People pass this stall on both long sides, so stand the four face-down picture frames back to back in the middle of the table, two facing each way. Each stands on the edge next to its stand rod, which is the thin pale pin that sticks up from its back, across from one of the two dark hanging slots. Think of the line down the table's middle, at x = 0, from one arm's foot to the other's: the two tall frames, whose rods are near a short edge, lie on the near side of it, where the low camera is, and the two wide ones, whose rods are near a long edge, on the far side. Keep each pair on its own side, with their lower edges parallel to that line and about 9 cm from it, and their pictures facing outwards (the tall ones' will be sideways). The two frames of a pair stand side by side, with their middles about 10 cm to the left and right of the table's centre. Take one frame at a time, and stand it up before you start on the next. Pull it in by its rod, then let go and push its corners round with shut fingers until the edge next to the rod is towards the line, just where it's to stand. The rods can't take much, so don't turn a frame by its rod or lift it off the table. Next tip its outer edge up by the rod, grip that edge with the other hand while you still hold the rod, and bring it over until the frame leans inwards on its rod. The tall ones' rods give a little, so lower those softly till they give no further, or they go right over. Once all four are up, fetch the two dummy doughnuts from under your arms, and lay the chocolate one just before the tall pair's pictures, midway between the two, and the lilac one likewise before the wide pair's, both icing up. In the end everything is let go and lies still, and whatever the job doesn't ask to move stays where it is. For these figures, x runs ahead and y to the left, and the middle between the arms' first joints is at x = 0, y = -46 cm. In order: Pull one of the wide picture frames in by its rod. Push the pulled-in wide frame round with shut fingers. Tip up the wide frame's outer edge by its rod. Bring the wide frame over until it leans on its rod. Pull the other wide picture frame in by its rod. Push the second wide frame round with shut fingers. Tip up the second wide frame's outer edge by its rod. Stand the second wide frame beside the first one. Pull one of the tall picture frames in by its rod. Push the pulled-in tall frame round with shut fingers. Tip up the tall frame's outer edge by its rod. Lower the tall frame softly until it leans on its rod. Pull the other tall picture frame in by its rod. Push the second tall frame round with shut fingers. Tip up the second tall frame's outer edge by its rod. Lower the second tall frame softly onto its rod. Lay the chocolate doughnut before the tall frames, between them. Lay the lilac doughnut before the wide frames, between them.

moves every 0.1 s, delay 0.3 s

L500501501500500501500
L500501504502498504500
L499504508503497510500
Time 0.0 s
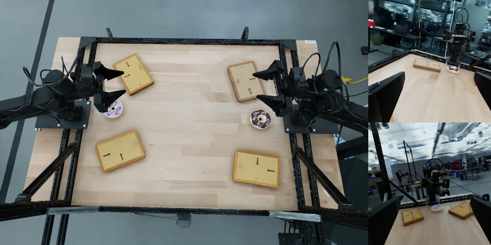C573 R556657330402481500497513599080 L450673345597500523523480405080

L499507513503495515500
L498508517503494519500
L497511520503494522500
L495512523503495524500
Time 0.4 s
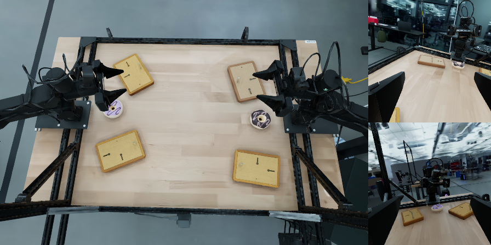C573 R556657330402481500497513599080 L449675348596511527528486405080

L494514524501496526500
L493515526499496528500
L491516526497496528500
L489516525494498527500
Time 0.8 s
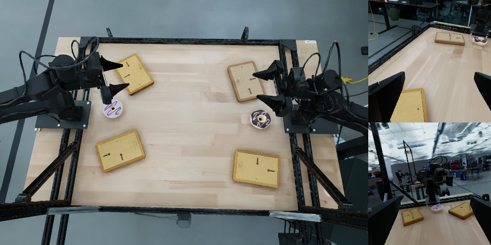C573 R556657330402481500497513599080 L447679358585540535538501407080

L488516525492499525500
L488514524491499523500
L487515522490500520500
L487514519489500517500
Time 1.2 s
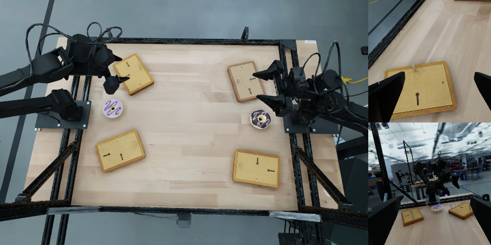C573 R556657330402481500497513599080 L442687368561572533539509408080

L489512516490501514500
L491509513491501511500
L493507510493500507500
L495504505496500504500
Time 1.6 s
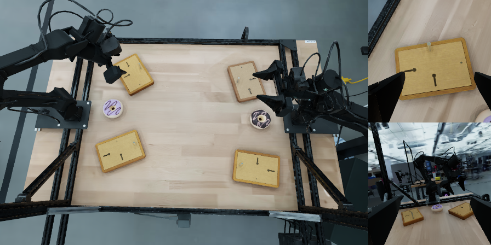C573 R556657330402481500497513599080 L437692376541589522537505407080

L498501502
hold
hold
hold
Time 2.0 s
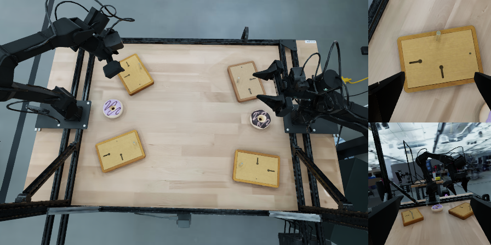C573 R556657330402481500497513599080 L435694378535593516537502407080

hold
L508509503500500500482
L516519505500501500482
L520526508500501500469
L520526509500500500478
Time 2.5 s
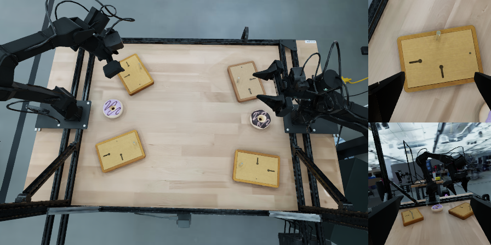C573 R556657330402481500497513599080 L436695379535593515536502407073

L512516505500500500488
L511513504500500500488
L512515504499500500490
L513515505500500500494
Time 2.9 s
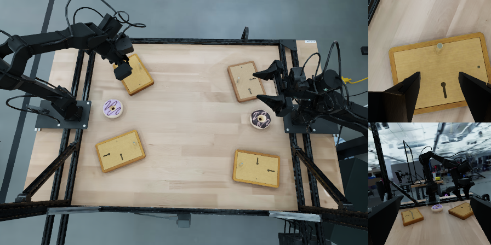C573 R556657330402481500497513599080 L443704381535592515536502407042

L508510504
L507508503
L506508502
L505508502
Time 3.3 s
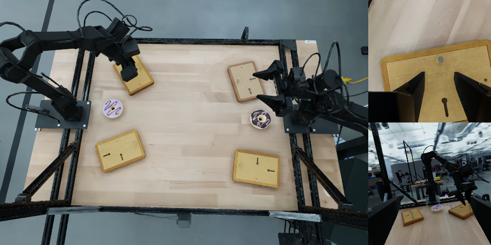C573 R556657330402481500497513599080 L447709383535593515535502406033

L504505502
L504504502
L504503502
L503504502
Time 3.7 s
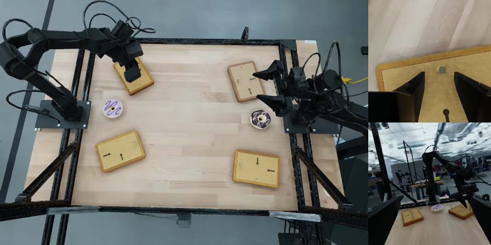C573 R556657330402481500497513599080 L449712384535593515535502406033

L503504501
L503503502
L502502501
hold
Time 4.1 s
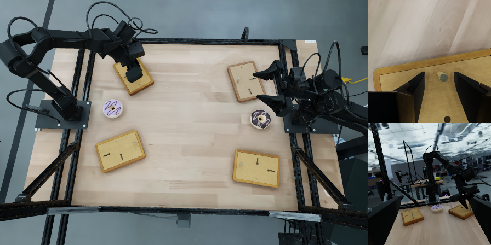C573 R556657330402481500497513599080 L450714384534593515535502406033

hold
hold
hold
L500500500500500500485
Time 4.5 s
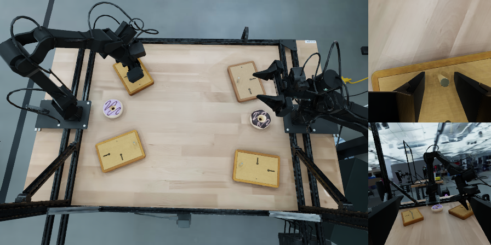C573 R556657330402481500497513599080 L451714384535593515535502407033

L500500500500500500485
L499500500500500500473
L499501499499500500481
L499500500500500500493
L499501500500500500495
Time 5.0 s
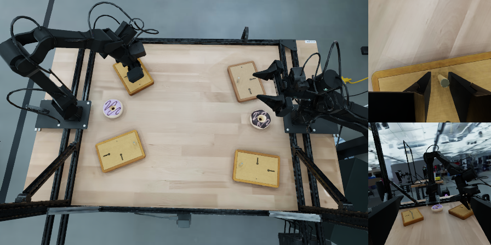C573 R556657330402481500497513599080 L451714384535593515536502407007

L500501499500501500495
L500500499500500500495
L513500496
L526500494
L535498493
L535499493
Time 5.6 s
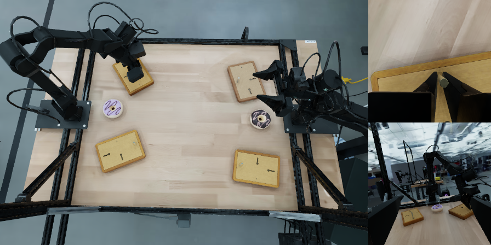C573 R556657330402481500497513599080 L452714384535593515535502407006

L536498493499500500495
L536498493
L536499493
L537498493
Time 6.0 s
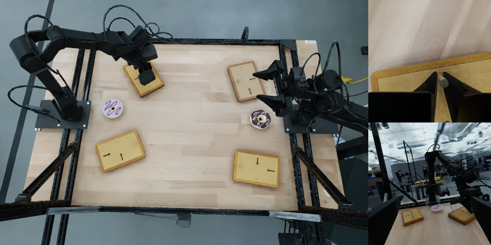C573 R556657330402481500497513599080 L466714381534593515535502406006

L534498493
L532498493
L519499496
L507498500
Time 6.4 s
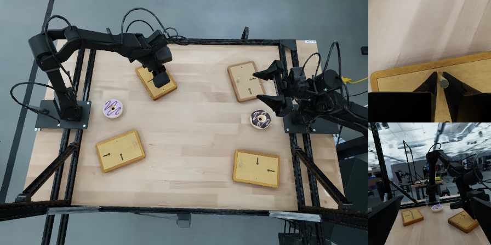C573 R556657330402481500497513599080 L480714378534593514535502406006

L501499501500500499515
L500499501500500499515
L493492497500500499512
L486485494
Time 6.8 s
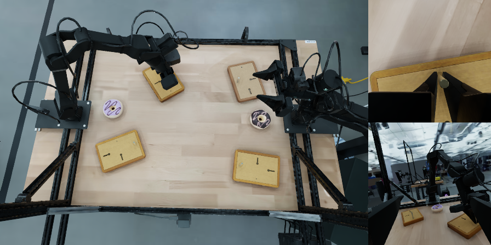C573 R556657330402481500497513599080 L485714376534593514536501407007

L480482492500502500500
L476484493500504501500
L472489494500508502500
L469495496500511503500
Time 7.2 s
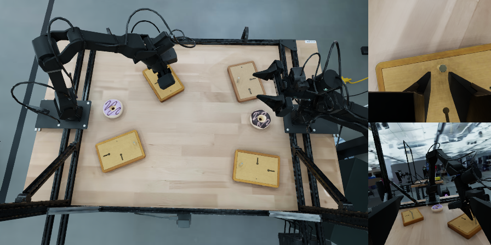C573 R556657330402481500497513599080 L480710375534593514535501406019

L469499497500513504500
L470498498500514504500
L482499498500508502500
L484498499500507501500
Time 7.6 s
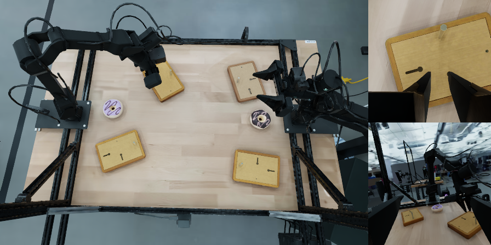C573 R556657330402481500497513599080 L468707373532594509522502403019

L483498498500507501500
L481499499501508502500
L488500499501505502500
L491499500500504501500
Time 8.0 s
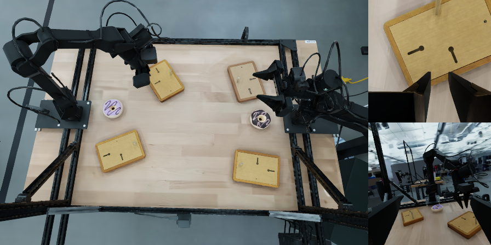C573 R556657330402481500497513599080 L460706373530595505510502400019

L492499500500504501500
L491500500500504501500
L493499499500503500500
L495499500500502500500
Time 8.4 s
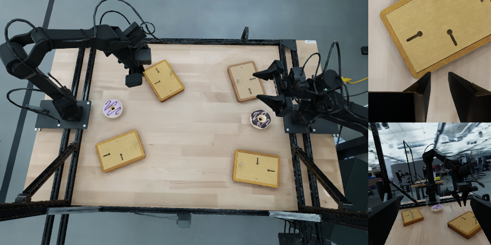C573 R556657330402481500497513599080 L456706373528596503504502400019

L496499500500502500500
L496499499500502500500
L495499500501502500500
L496499500501502500500
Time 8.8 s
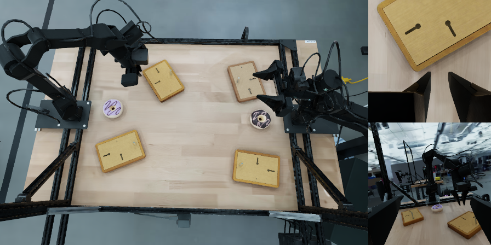C573 R556657330402481500497513599080 L453706373527596501500501400019

hold
hold
hold
hold
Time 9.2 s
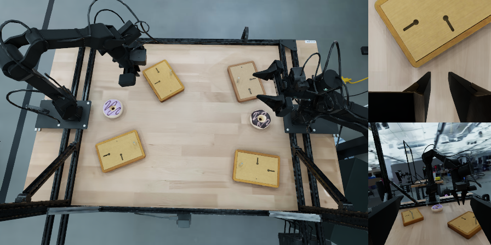C573 R556657330402481500497513599080 L452706373527596501497502400019

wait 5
R499499502499501498500
R497498503499501496500
R495497504499501494500
R493497506499502492500
R491496507498503491500
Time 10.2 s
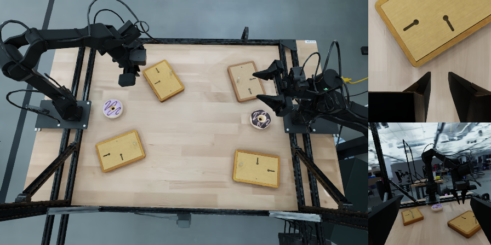C573 R555657331401484500498514599080 L452705373527596501497502400019

R489496509498503489500
R486497512498504487500
R484498513498504486500
R481499513498503485500
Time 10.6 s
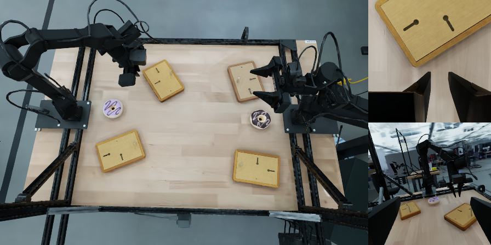C573 R552655333400496504503517598080 L452705373527596501497502400019

R479501515498503484500
R476504516498503483500
R474508518499503482500
R472512519499503481500
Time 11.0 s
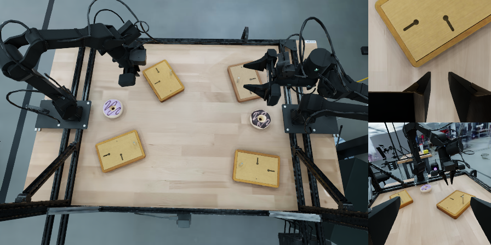C573 R545655339402518508511519598080 L452705373527596501497502400019

R470515519499503481500
R470518519498503481500
R470522519499502480500
R471526519499501480500
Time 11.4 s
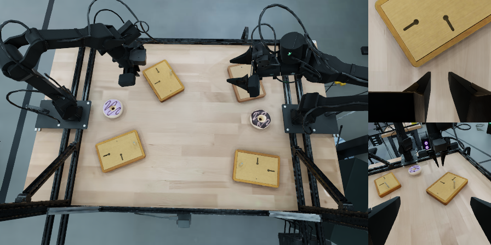C573 R533661346411544511520517596080 L452705373527596501497502400019

R472529518499501481500
R474532517499500482500
R476534516500500482500
R478535515500500483500
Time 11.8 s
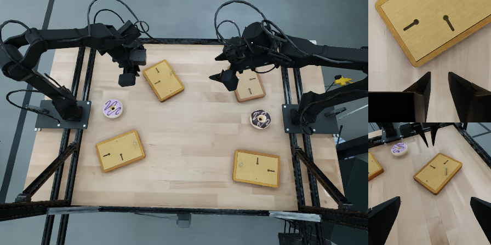C573 R522672354427567511526513596080 L452705373527596501497502400019

R481536513499500484500
R484534512499499485500
R487533509500498486500
R490530509500499488500
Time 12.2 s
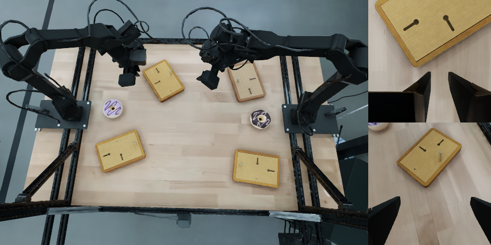C573 R513687359445583510528507596080 L452705373527596501497502400019

R492526507500499490500
R494521505500499492500
R496516503500499495500
R498509502
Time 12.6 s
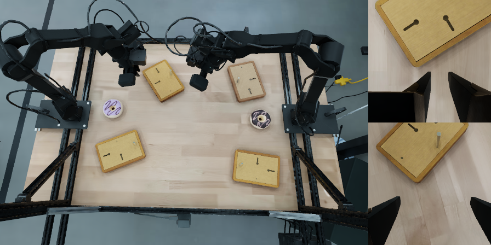C573 R509699363460591508527504596080 L452705373527596501497502400019

R500504501
R499500501
hold
hold
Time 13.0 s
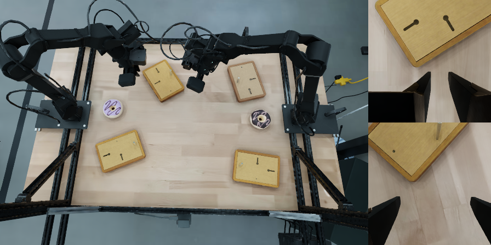C573 R508704363464593507526502596080 L452705373527596501497502400019

hold
hold
R496504500499500497478 L499505500500500502494
R493508502499500495478 L499509501500500504494
R491510502499500495464 L499511500500500504491
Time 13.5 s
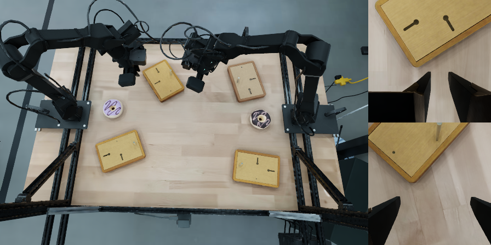C573 R508704363464593508526502596080 L452705373527596501497502400019

R490509502499500495475 L499512500500500504494
R490509502498500495464 L499511501500500503495
R490508502498500495476 L499512501500500503500
R492510501499500496477 L500512501500500502495
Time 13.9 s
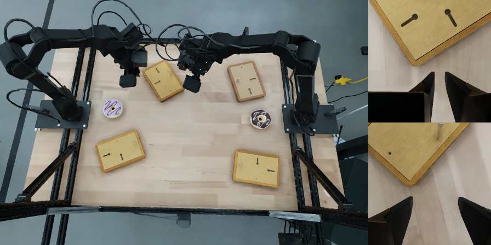C573 R505707364470595506526502597039 L452709373523597501497502400007

R493511500499500497488 L501511501
R495513499499500498489 L502511501
R495512499 L502511502500500501500
R496512499 L502511502
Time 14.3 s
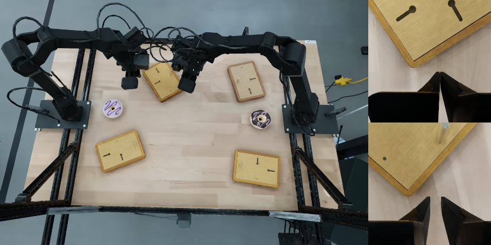C573 R502712365476597504526502596004 L451714373520598502497502400000

R496513498 L503510502
R494508497 L505506503
R492503496 L507502504
R493499492 L507499509500500499500
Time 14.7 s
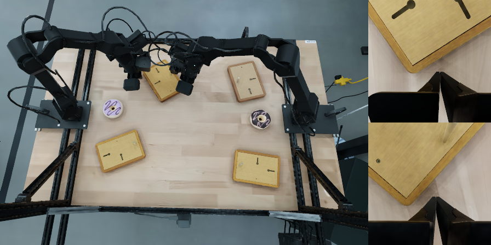C573 R501717364477597504526503596000 L452718374519598501497502400000

R497499488500500501500 L504500512500500498500
R498500487500500502500 L504500513500500497500
R497500488 L504499513500500497500
R496500488501500502500 L506499513500500497500
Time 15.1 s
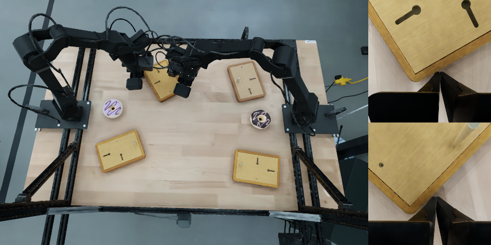C573 R499718362477597504526502596000 L454719377520598501497502400000

R496500489 L507499513500500497500
R494499488501501502500 L507500512500500497500
R494500488500501503500 L507500511500501497500
R493499489 L508500510500501497500
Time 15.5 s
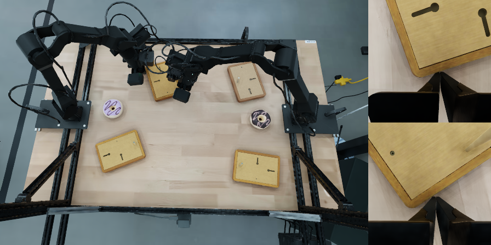C573 R497718357474597505526502597000 L456719382524597501498502400000

R492499490500500502500 L509499510500500497500
R491499490501500502500 L510499510500500497500
R491500490501500503500 L510499510500500497500
R490499492 L510499510501500496500
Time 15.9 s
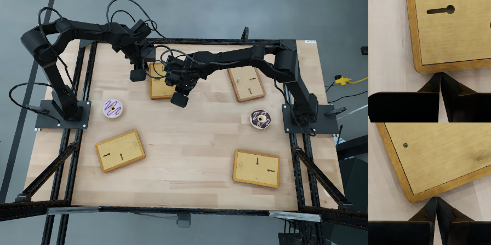C573 R494718353472596505527502596000 L459719386528596501497502400000

R490499491500500502500 L510499509500500496500
R489499492500500502500 L510499508500500497500
R489500492501500503500 L511500507500500497500
R488499493 L512499507500501497500
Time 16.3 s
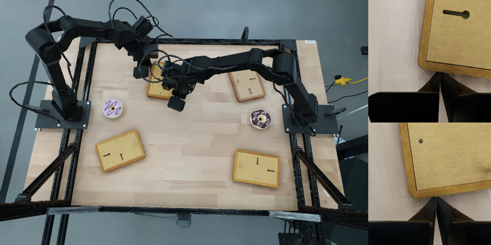C573 R491717349469595506527502596000 L463719390532595501498502400000

R488500493501500502500 L512499507500500497500
R493499496 L507499504
R498501499 L503500501
R501495499 L500495502
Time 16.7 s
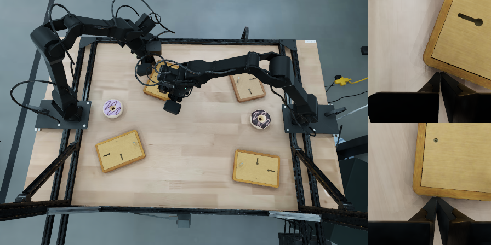C573 R486718346466594508526502596000 L468718392536593501497502400000

R501488498 L499490502
R502485498 L498486501
R502485497 L497486501
R504487499 L496489496
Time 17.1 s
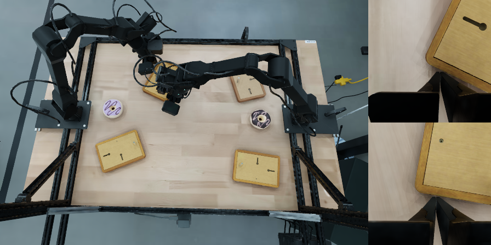C573 R486716346466594508526502596000 L468717393536593501498502400000

R505487502 L496490494
R506491506 L495494490
R507494509 L495497488500500501500
R509499511 L494499487500500502500
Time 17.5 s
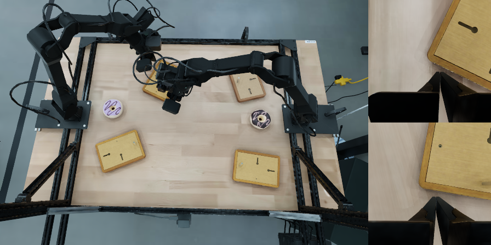C573 R487710345466594508527502596000 L467712392537593501498502400000

R508499511 L495499487500500502500
R508500512 L495500487500500502500
R508500511 L495500487500500502500
R509500511 L494500488
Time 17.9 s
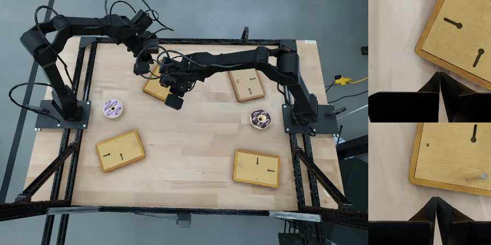C573 R490709350466594508527501596000 L465711387535594501497502400000

R508500510 L494500487500500502500
R507499513 L495499487
R506499512 L495499487500500502500
R506499513 L494500487
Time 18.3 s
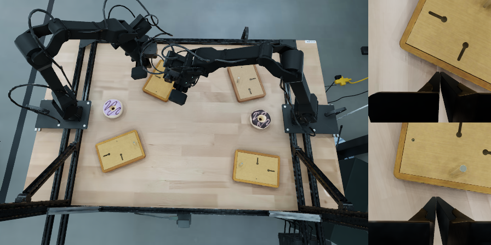C573 R493709354466594508527502596000 L462711382533594501497502400000

R506499513 L495500488500500502500
R504499513 L495500488
R504499513 L495499487500500502500
R502499514 L495499487
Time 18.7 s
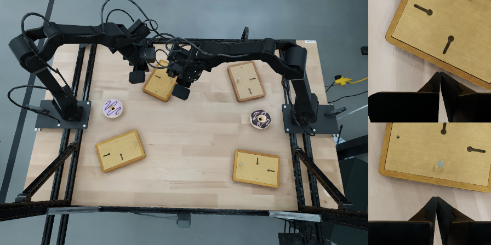C573 R496708359466594508527502596000 L460711377530595501497502400000

R502500513 L495499487500500502500
R500499514 L495500487
R500499513 L496500487500500502500
R499498514 L497500487
